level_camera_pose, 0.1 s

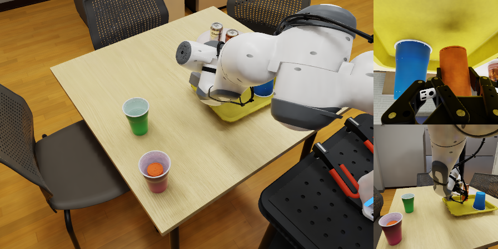R 182 754 925, 58 64 51, -68 3 73, 46. Camera 836, -1 75 66, 100 1 0
R545688481558564551432503573046

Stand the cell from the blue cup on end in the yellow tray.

R547687484563561548439500580006
